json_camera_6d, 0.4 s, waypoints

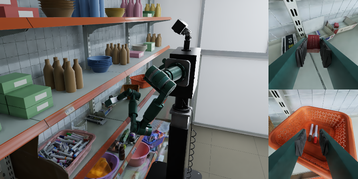R 161 -164 2331, -72 41 56, 48 -29 83, 28. L -204 124 1588, -56 36 75, 72 -24 65, 25. Camera 779, 0 -94 -34
{"right": {"position": [0.161, -0.164, 2.331], "rotation": [-0.503, -0.864, -0.014, 0.482, -0.294, 0.825], "gripper": 0.028}, "left": {"position": [-0.204, 0.124, 1.588], "rotation": [-0.412, -0.902, 0.129, 0.721, -0.236, 0.651], "gripper": 0.025}}

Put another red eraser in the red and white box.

{"right": {"position": [0.161, -0.164, 2.331], "rotation": [-0.504, -0.863, -0.014, 0.481, -0.295, 0.825], "gripper": 0.029}, "left": {"position": [-0.173, 0.082, 1.724], "rotation": [-0.385, -0.919, 0.089, 0.724, -0.241, 0.646], "gripper": 0.000}}
